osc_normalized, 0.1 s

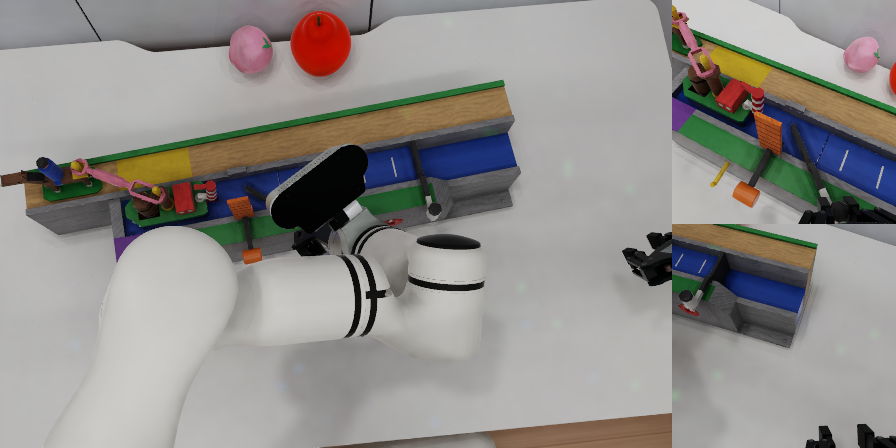R 291 -315 171, 32 14 -94, 41 -91 0, 28. L 377 49 134, 41 28 -86, 56 -83 0, 16. Camera 165 48 932, 25 -3 -97, -12 -99 0

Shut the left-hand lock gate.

[0.000, 0.000, 0.000, 0.000, 0.000, 0.000, 0.11, -0.016, 0.015, -0.002, 0.000, 0.000, 0.000, 0.59]
